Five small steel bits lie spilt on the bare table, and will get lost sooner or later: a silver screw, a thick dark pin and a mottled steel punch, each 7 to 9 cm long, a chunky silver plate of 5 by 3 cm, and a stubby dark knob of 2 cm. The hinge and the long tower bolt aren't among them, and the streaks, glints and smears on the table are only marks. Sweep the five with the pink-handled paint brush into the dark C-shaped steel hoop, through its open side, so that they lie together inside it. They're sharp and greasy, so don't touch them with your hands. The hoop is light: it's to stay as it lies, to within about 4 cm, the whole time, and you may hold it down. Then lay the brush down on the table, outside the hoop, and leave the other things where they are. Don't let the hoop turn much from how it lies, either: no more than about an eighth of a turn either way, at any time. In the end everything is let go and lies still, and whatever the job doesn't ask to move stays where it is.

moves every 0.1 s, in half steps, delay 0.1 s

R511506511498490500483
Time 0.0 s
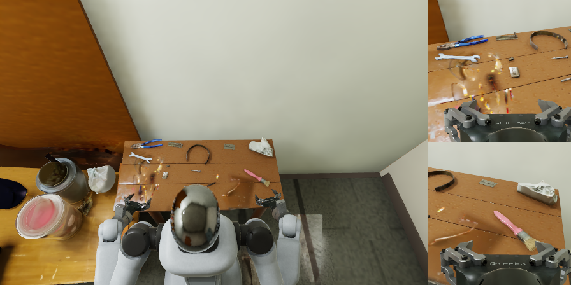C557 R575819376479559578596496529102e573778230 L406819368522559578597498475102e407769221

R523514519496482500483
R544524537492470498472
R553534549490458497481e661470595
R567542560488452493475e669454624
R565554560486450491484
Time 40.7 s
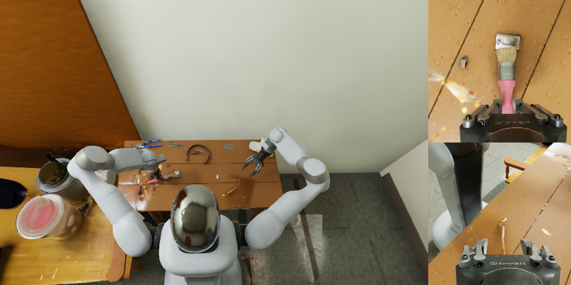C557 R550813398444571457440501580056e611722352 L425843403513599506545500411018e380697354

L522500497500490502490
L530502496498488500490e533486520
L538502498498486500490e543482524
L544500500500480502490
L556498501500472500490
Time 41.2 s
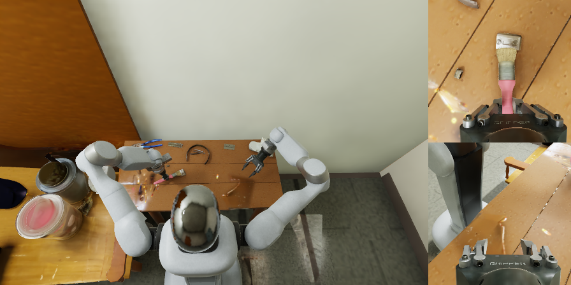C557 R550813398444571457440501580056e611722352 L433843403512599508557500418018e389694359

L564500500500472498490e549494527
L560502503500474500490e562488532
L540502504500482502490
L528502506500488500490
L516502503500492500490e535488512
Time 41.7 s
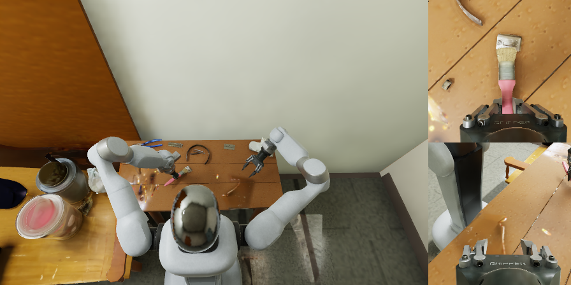C557 R550813398444571457440501580056e611722352 L446843404510599511574500433018e398693364

L514500503e541482510
L504500502
hold
hold
hold
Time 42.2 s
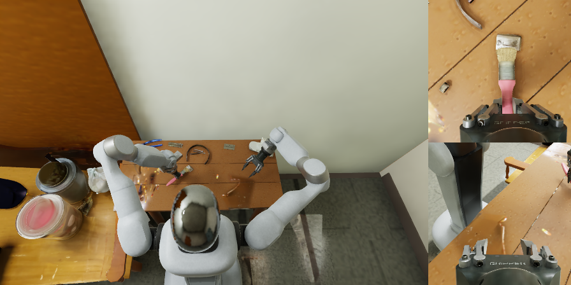C557 R550813398444571457440501580056e611722352 L448843405509599511576500435018e403691366

hold
L500502492498496500490
L501502486498494500490
L516502495500490500490
L532500506500484500490e535496512
L533500510500486500490e539496514
L521500511500490502490
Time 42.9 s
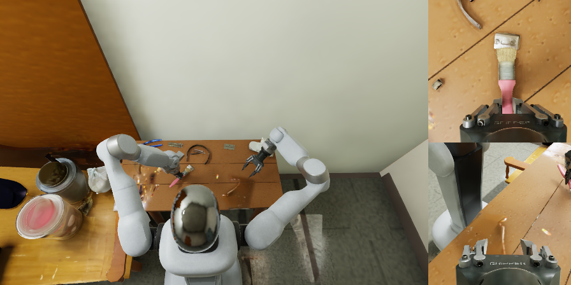C557 R550813398444571457440501580056e611722352 L452843404509599511582499442018e407691367

L523500511500486500490
L531498512500484500490
L541498526500480500490
L552498539502478500490e511532519
L551498549502478500490e501544520
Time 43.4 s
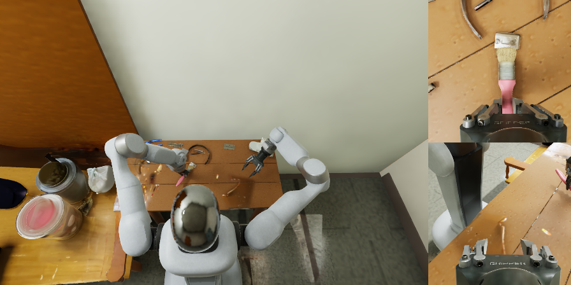C557 R550813398444571457440501580056e611722352 L460843409506599512590500456018e413693370

L551498549500478498490
L547498551500476500490
L548498545500474500490e503552518
L532500532502480500490e479558513
L523500521500486498490
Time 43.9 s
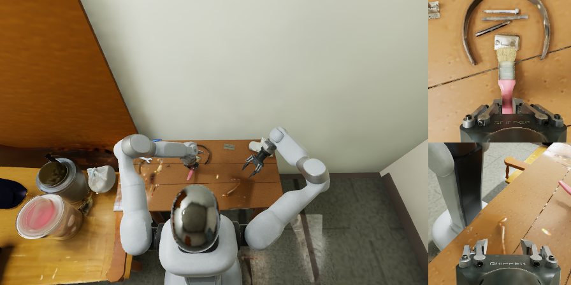C557 R550813398444571457440501580056e611722352 L472843419503599513597500476018e415703374

L506488498
L491476481e447516489
L455464473500512500490e409508473
L433460472498524498490
L407472481498538498490
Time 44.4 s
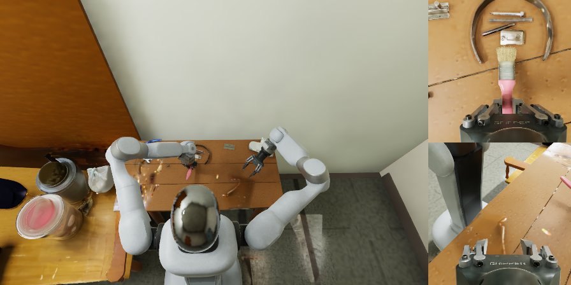C557 R550813398444571457440501580056e611722352 L467837418503599513597500475018e404707371

L391488488500548500490
L378502491498548502490
L386500496498548500490e486436465
L380498505500550502490e478456467
L379500507500548502490
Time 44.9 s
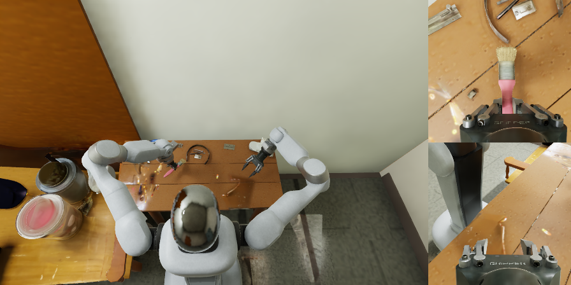C557 R550813398444571457440501580056e611722352 L440835416510599510576499435018e389698361

L385500512500546502490
L393498516500548500490
L395500520500546500490
L395502522500544502490e496500498
L409506519502536502490e494510500
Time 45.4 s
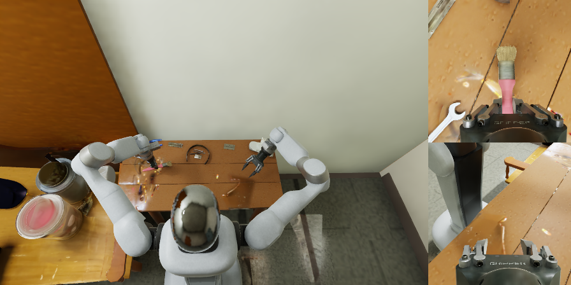C557 R550813398444571457440501580056e611722352 L413835419513599504539499408018e383696356

L421514514502526502490
L450516503500514500490
L470510502500506500490
L488504501
L492502500
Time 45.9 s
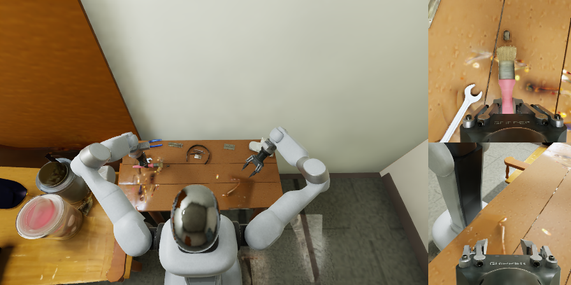C557 R550813398444571457440501580056e611722352 L400838421514599503522500402018e382698356

L496502498
L498502498
hold
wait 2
L506510506500508502490
L513520515500514502490
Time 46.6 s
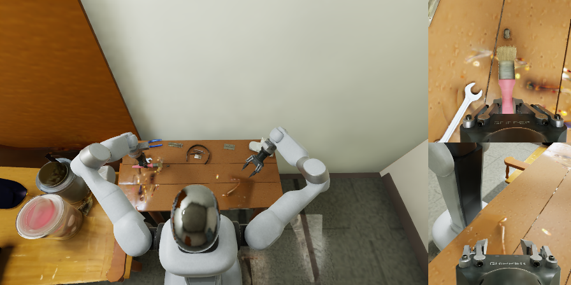C557 R550813398444571457440501580056e611722352 L399838421513599503521500402018e382699356

L527522522500516502490
L531520526500514502490
L539510524500516500490
L541502522500518500490
L537496520502516500490
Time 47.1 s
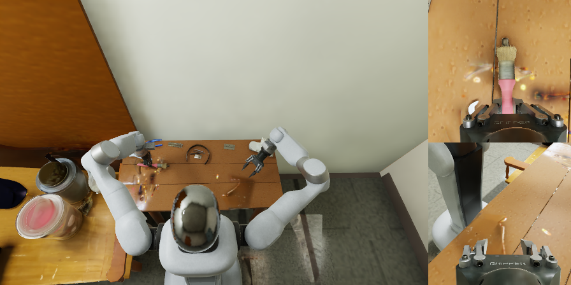C557 R550813398444571457440501580056e611722352 L406843426512599500507499400018e388703363

L535498518502516500490
L537498512500514500490
L546498509500510500490e512508509
L554498501500502500490e506504504
L563500491500496498490
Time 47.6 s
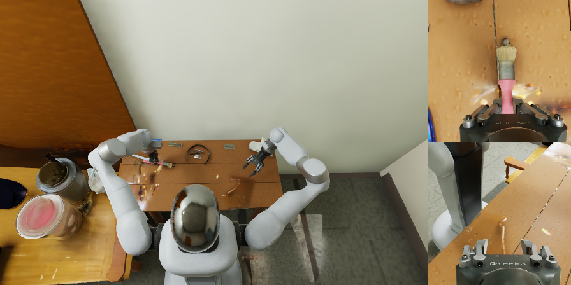C557 R550813398444571457440501580056e611722352 L415842429511599499496500400018e393704366

L565500482500486498490
L563498478500478500490
L555496479500478500490
L549496481500480498490e490500495
L535498484500482498490e488502495
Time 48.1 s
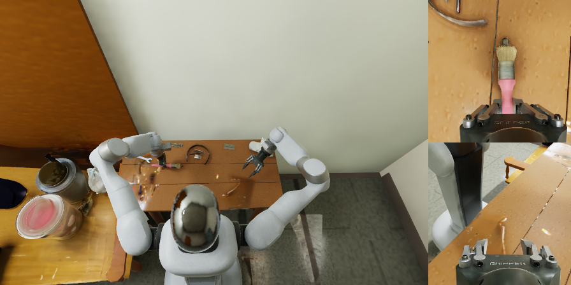C557 R550813398444571457440501580056e611722352 L429843424511599501512500401018e394703366

L529500488500484498490
L521500489500490500490
L516498493500492500490
L510498497500494500490
L508498498
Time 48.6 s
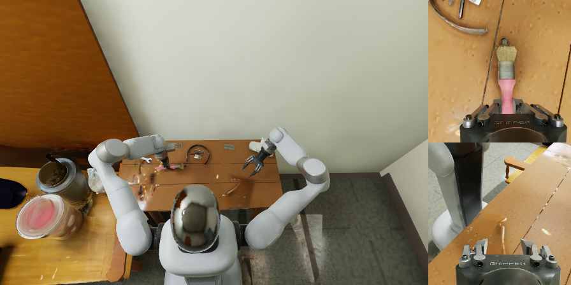C557 R550813398444571457440501580056e611722352 L434843422511599502523499403018e393703366

L506498500e514488503
L504498500e514488503
L502498504
hold
L502498502
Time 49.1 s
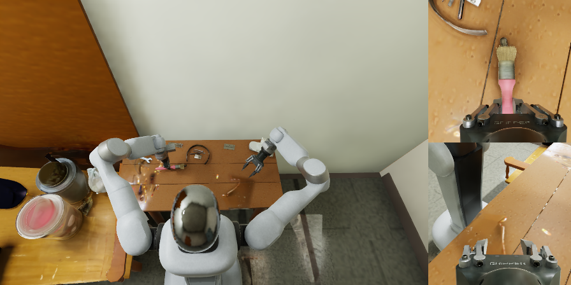C557 R550813398444571457440501580056e611722352 L434843421512599502524499403018e395702366

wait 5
L498502504
L496504508
L512504503500492500490
L528504494500484502490
L537502488498482500490e526490509
L531502486498482500490e528484508
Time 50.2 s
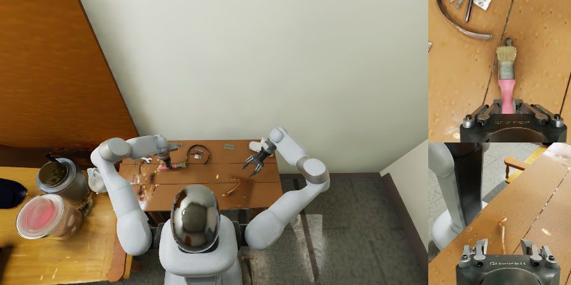C557 R550813398444571457440501580056e611722352 L438843422511599504532500405018e396702367

L510500493500488502490
L504500492500492502490
L508498492500490502490e526482503
L515498491498486502490e536476506
L521498487498478502490
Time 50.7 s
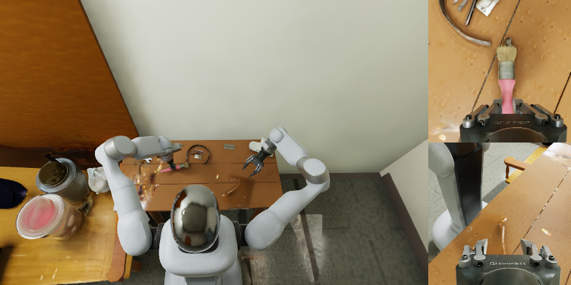C557 R550813398444571457440501580056e611722352 L442843420510599504543499410018e401699368

L523500481500466502490
L541498478500460500490e524490505
L553500475498456500490e539486510
L554500493500458502490
L556500503498460500490
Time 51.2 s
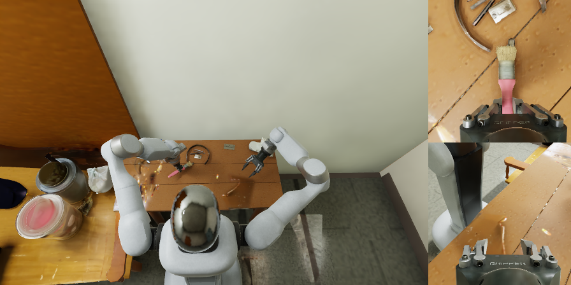C557 R550813398444571457440501580056e611722352 L452842417507599507572500431018e408696370

L551502511498470500490
L541500516500478500490e545502513
L529500516500484500490e536500508
L517500515502488502490
L504492500500490500490
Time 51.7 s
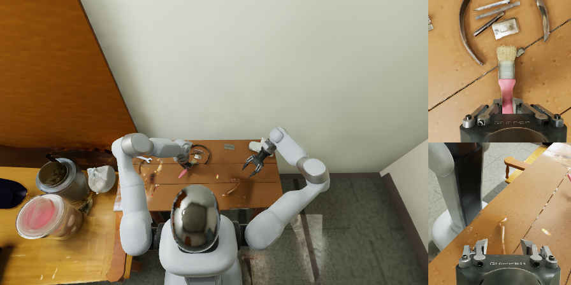C557 R550813398444571457440501580056e611722352 L462842419505600508586500449018e416696372

L499484480
L486470457506498496490
L482462437512500495490
L484492423515502491490e426482466
L494522428517502489490e427514480
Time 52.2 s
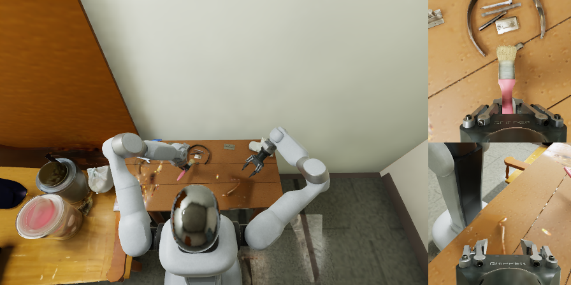C557 R550813398444571457440501580056e611722352 L460836413508598516588501453018e410690368

L501528442509500490490
L504520460
L499510488
L498506496
hold
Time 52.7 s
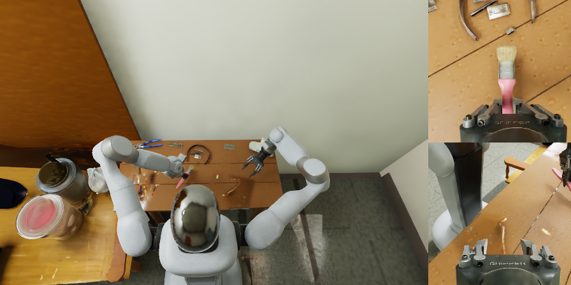C557 R550813398444571457440501580056e611722352 L460840404513597522588499452018e402693366

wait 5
L506500500502496500490
L514502499500490500490
L530504494494480502490
L540504498492474504490
L548502507492472504490e513544523
